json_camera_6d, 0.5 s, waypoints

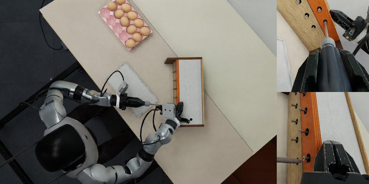R 182 52 1090, 47 -72 52, 81 11 -58, 0. L 11 48 1119, 99 10 1, -3 38 -92, 26. Camera 1221, 0 -4 -100
{"right": {"position": [0.182, 0.052, 1.090], "rotation": [-0.359, -0.688, -0.630, 0.809, 0.108, -0.578], "gripper": 0.000}, "left": {"position": [0.011, 0.048, 1.119], "rotation": [0.099, -0.919, -0.383, -0.029, 0.382, -0.924], "gripper": 0.026}}

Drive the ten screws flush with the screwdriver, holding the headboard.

{"right": {"position": [0.177, 0.056, 1.105], "rotation": [-0.329, -0.707, -0.626, 0.834, 0.093, -0.544], "gripper": 0.000}, "left": {"position": [0.014, 0.049, 1.118], "rotation": [0.077, -0.709, -0.701, -0.057, 0.699, -0.713], "gripper": 0.000}}
